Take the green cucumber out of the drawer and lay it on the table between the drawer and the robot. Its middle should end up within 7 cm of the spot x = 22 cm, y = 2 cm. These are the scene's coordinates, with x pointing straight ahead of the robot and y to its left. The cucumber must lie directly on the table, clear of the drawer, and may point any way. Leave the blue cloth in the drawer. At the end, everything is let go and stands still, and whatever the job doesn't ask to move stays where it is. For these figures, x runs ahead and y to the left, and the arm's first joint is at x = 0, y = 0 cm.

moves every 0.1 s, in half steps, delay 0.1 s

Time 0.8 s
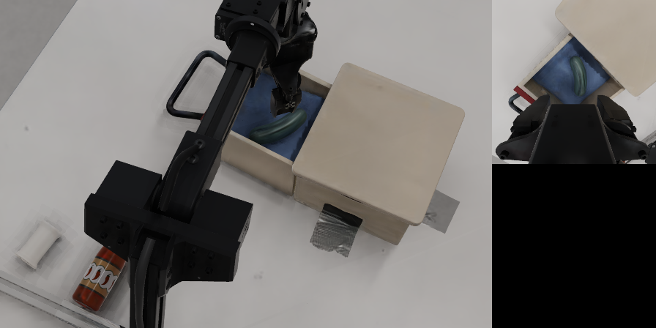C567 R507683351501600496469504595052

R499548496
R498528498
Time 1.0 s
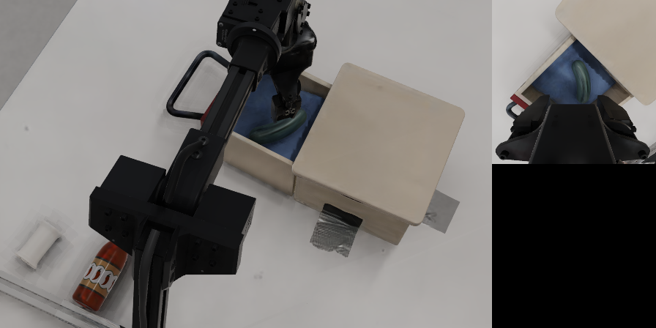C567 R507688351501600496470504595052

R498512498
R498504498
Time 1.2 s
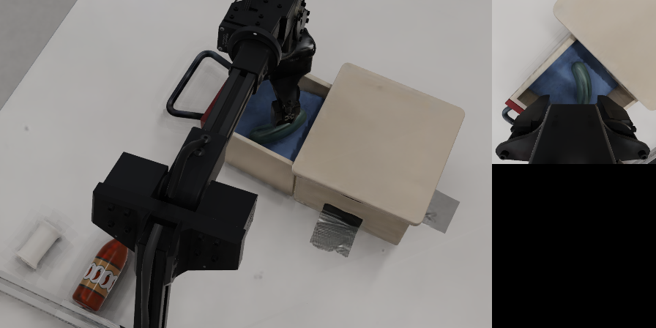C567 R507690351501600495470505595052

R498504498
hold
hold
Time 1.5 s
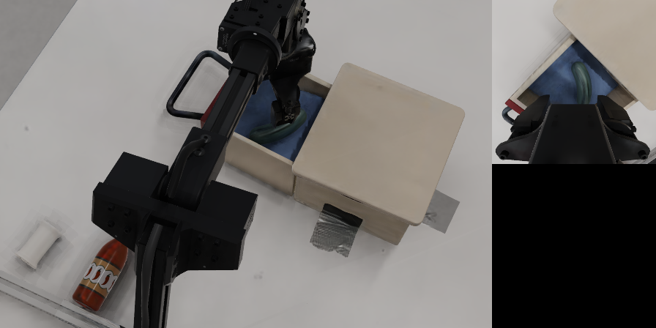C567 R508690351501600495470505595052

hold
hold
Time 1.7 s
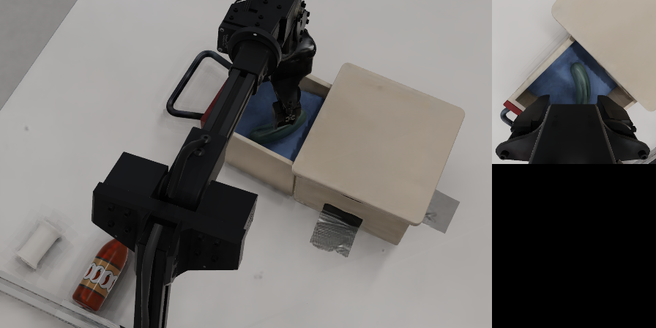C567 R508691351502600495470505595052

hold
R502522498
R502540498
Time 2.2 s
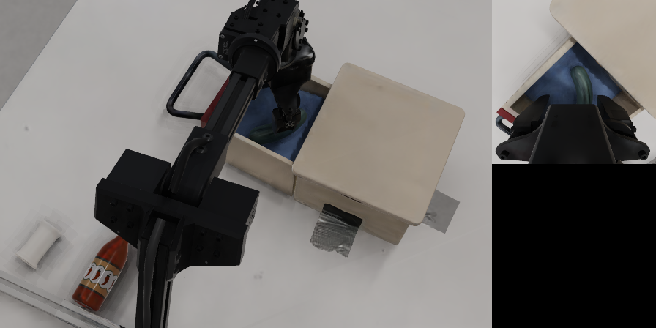C567 R508695351502600495470505595052

R500528500
R500526498
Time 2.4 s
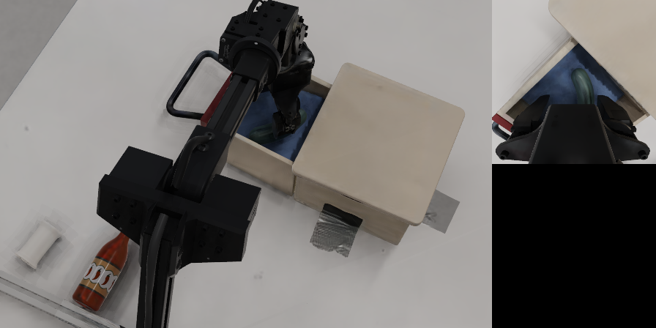C567 R508698351503600496469505595052

R500522498
R500516498
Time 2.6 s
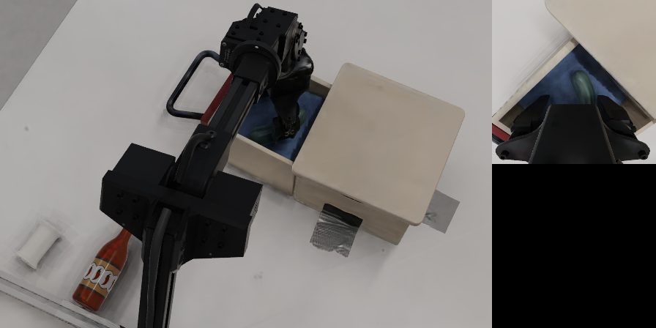C567 R508700351503600495469505595052

R498514500
R500516500
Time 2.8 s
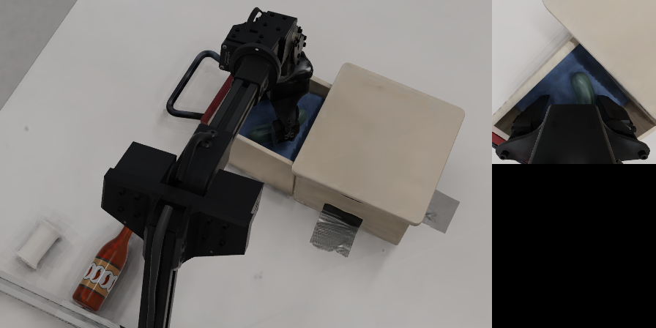C567 R508702351503600495469505595052

R500516498
R500516498
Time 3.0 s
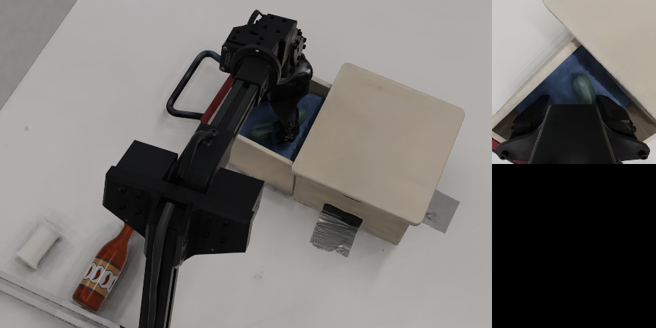C567 R508703351503600495469505595052

R498512498
R498508498
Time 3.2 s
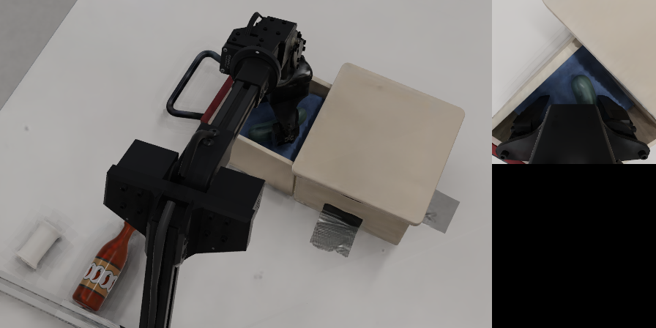C567 R508704351503600496469505595052

R498506498
R500506498
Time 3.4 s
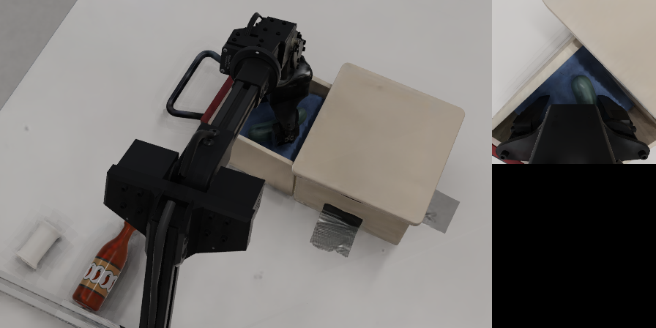C567 R508704351503600496469505595052

R500506498
R500506498
R498504498
R500504498
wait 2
R498502500500500500461
R498502500500500500461
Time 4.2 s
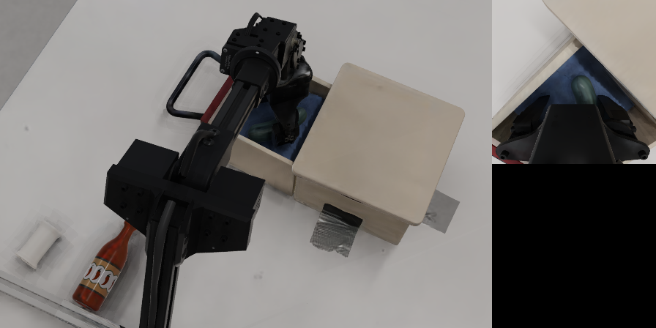C567 R508704351503600496469504595045

R499502496498498502474
R501502494496498501491
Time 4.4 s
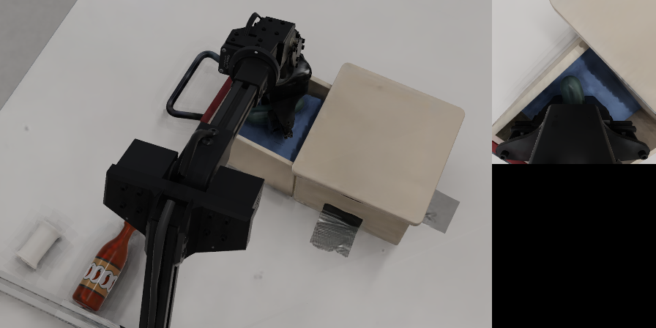C567 R508704352504600499469502595022

R499500496496500499491
R499500496498500500491
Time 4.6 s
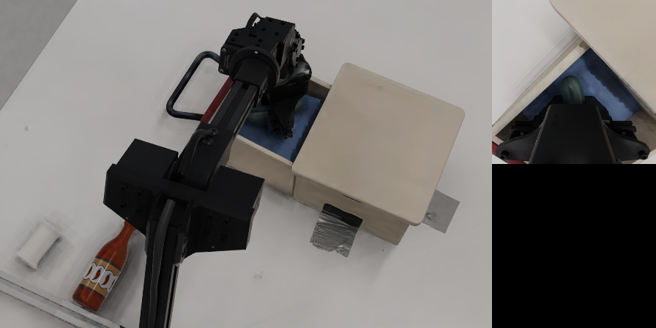C567 R508704352504600498469503595022

R501500496
hold
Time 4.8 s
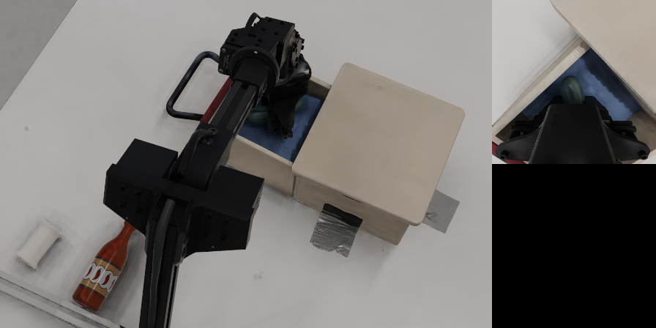C567 R508704352504600498469503595022

hold
hold
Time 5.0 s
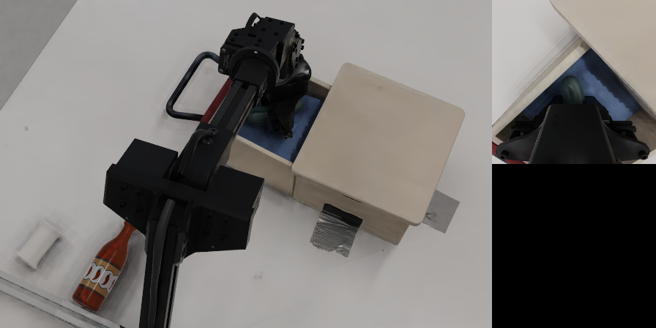C567 R508704352504600498469503595022

hold
R498474500
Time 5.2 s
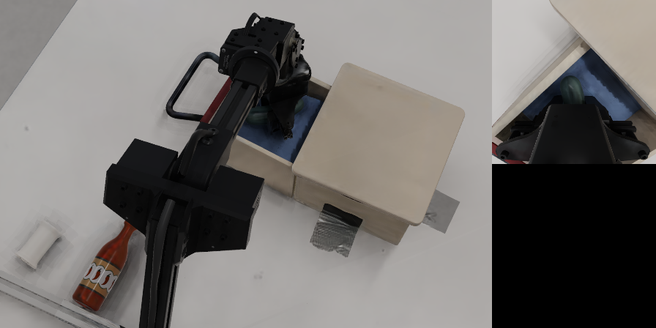C567 R508704352504600498469503595021

R496448501
R495412507
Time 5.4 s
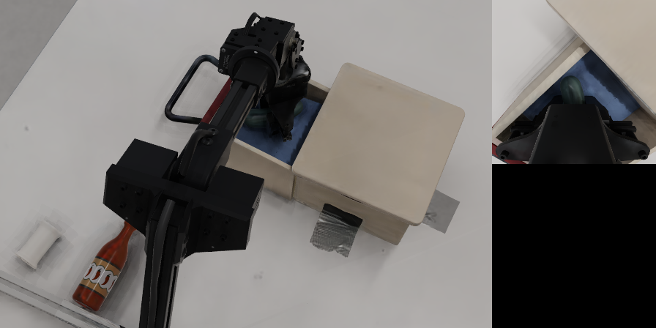C567 R508704350502600493469507595021

R496384518508500497490
R490378497512500498490
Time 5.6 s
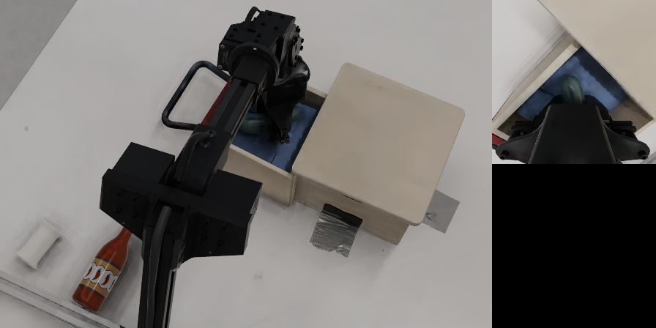C567 R507698347500599487469513594021

R487386474517500496490
R480420457515498496490
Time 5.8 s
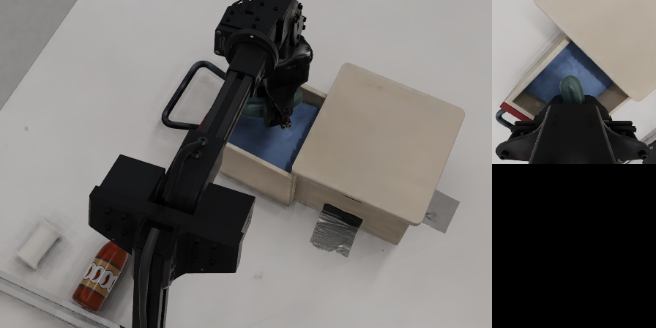C567 R506687346501599489470511595021

R477450446512498498490
R477466446510498497490
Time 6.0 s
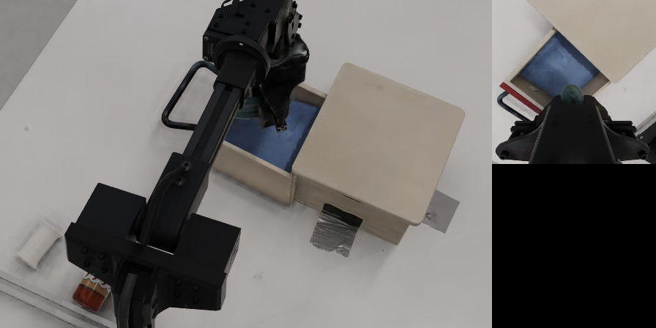C567 R504681340502599490470510595020

R478482451512498498490
R479498449514500498490
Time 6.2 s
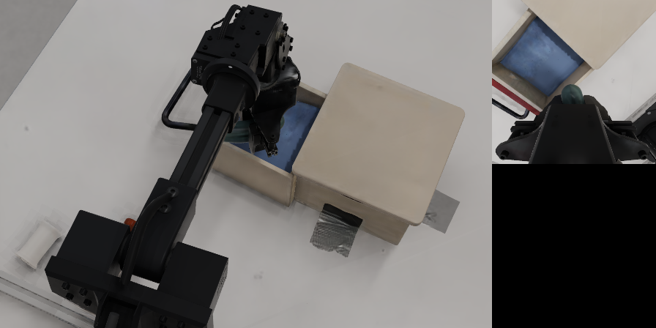C567 R502681333501599488470512595020

R480506453515500496490
R483518461513498496490
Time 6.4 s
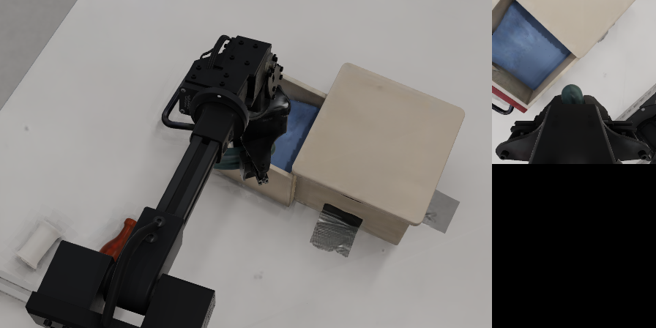C567 R500683326501599488470512595020

R484532468512498498490
R486536470512500498490
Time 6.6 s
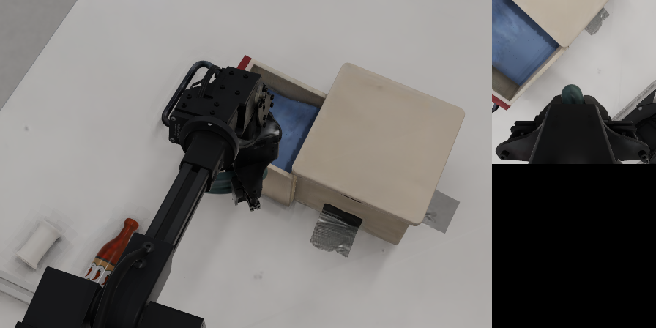C567 R498686321501599488469511594020

R489544480512500498490
R491550489512500498490
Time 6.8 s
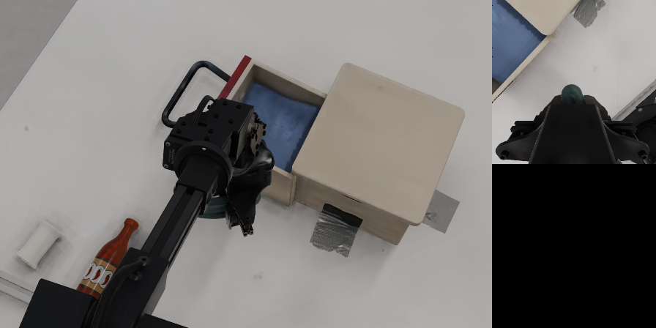C567 R496691317501599489469511594020

R493554491510502497490
R496554499510500497490
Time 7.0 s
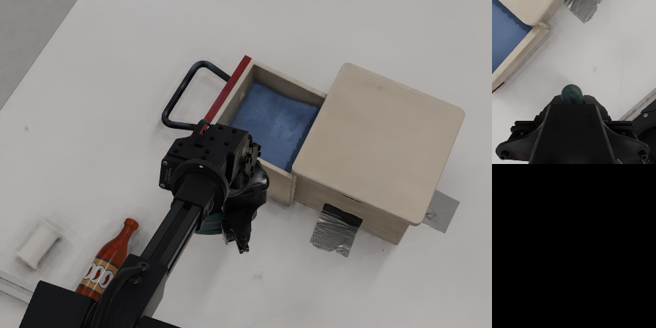C567 R495697314501600491470509595020

R499548508508500497490
R501540510506500497490
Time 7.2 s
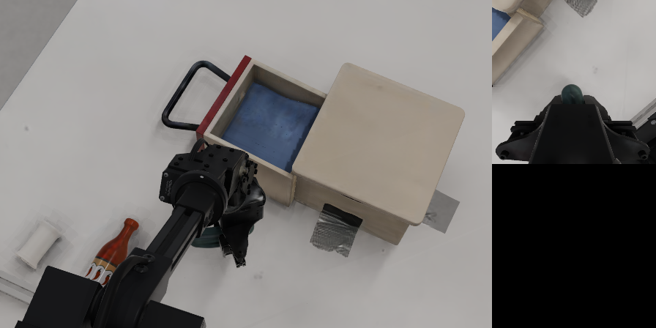C567 R495703313502600491470509595020

R500532512508498497490
R500524512510500497490
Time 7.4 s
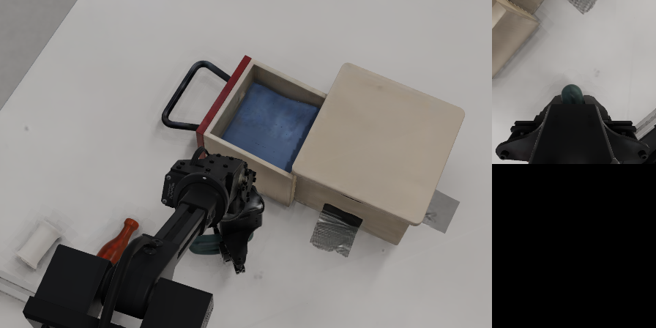C567 R495707313502600491470509595020

R500514514510500499490
R502512516508500499490
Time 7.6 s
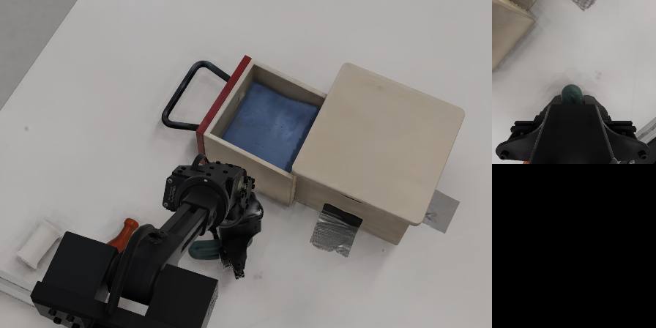C567 R495710312502600491470509595020

R502512518510500497490
R502510516510500497490
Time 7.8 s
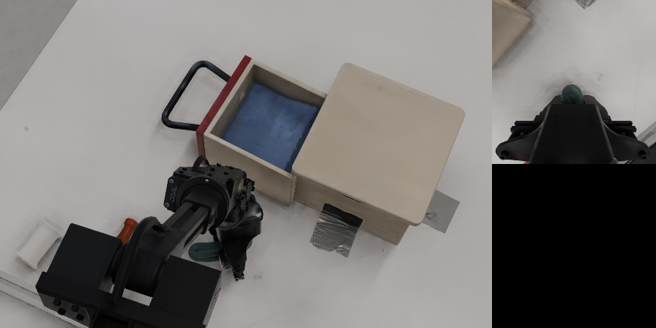C567 R495712312502600491470510595020

R502510516508500497490
R504510519508500497490
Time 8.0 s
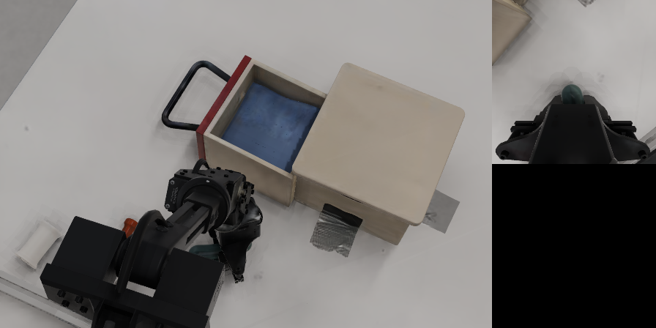C567 R495713312502600490470510595020

R504508519510500497490
R503502521512500498490
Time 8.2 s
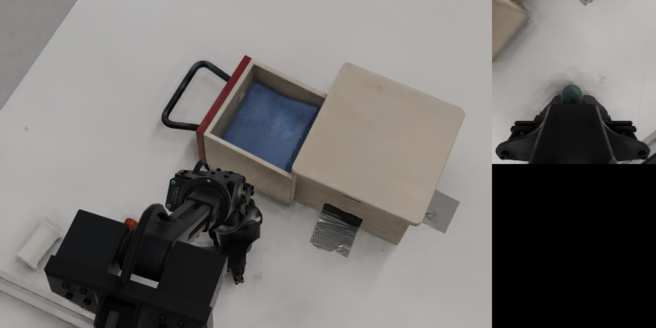C567 R495714312502599490470510595020

R503500521510500497490
R503500521510500497490
R504500519510500497490
R504500519510500497490
R503500521512500498490
R504500519510500497490
R504500519510500497490
R503500521512500498533
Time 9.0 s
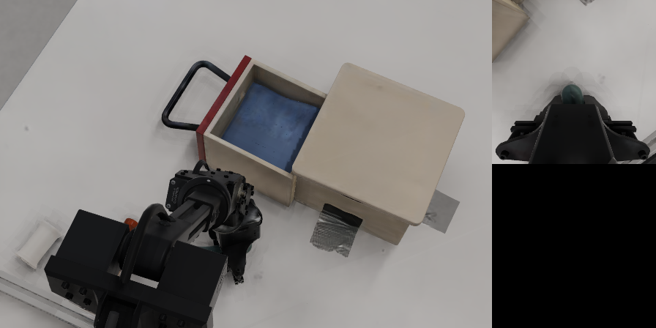C567 R495714312502599490470510595020

R503500521510500497533
R502496518510500497523
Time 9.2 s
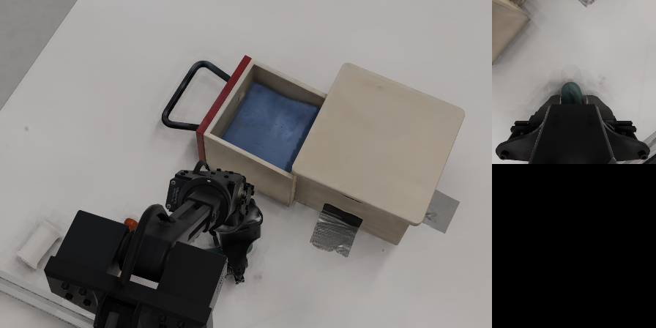C567 R495714312502600491470510595037

R502494516510500497506
R500462516510500499500
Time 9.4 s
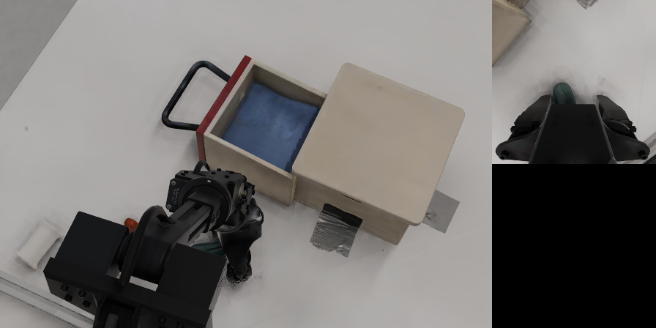C567 R495714312503600491470509595050

R500428514510500499500
R502400516510498497500
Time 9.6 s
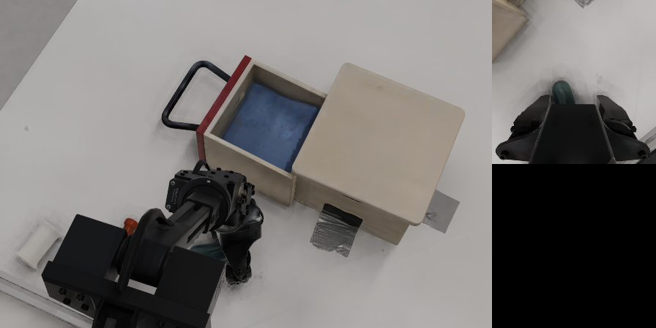C567 R495711311502599488470512595051

R502388518515500496500
R502424527519500496500
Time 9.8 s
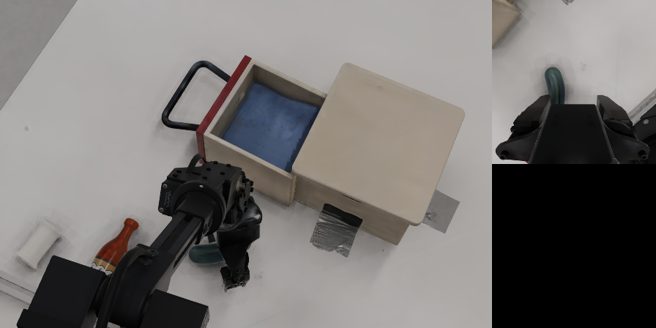C567 R494703308502599485470515594051

R502464527519498496500
R501484520512498498500
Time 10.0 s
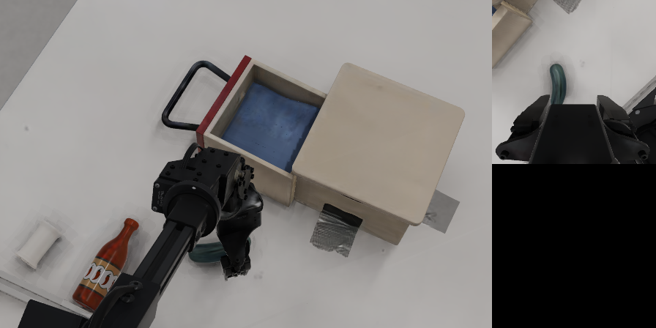C567 R495697309503599488470512595051

R502486518510500499500
R502488518510500499500
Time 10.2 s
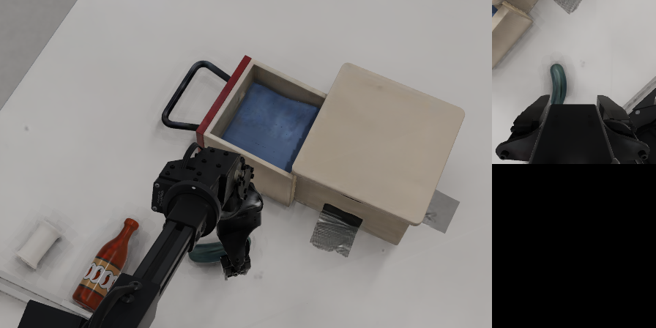C567 R495697309503599488470512595051

R502488518510498497500
R500490514508498499500
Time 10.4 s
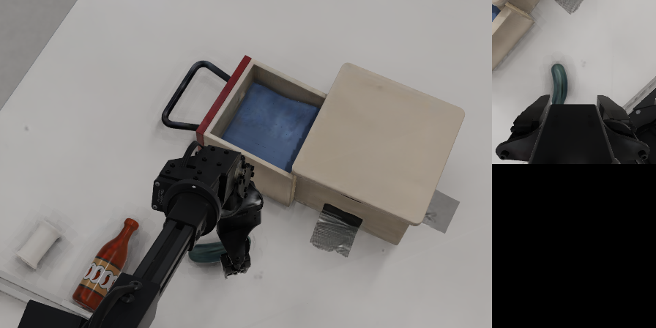C567 R495697310503599489470511595051

R499494510506500499500
R501496508
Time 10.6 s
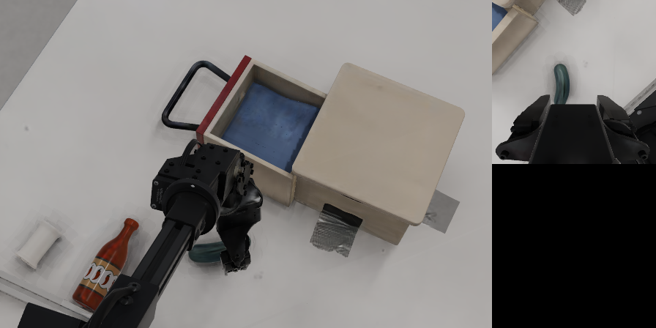C567 R494696311503599490469510595051

hold
hold
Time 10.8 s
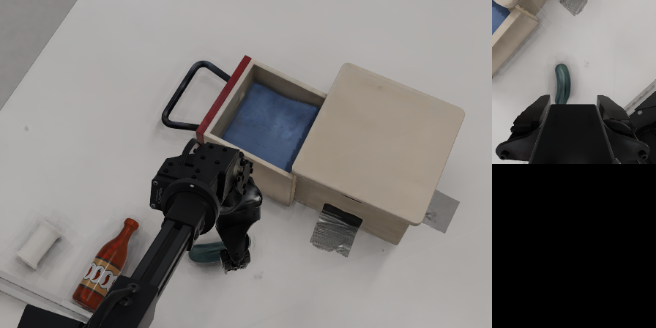C567 R494696311503600491469510595051

hold
hold
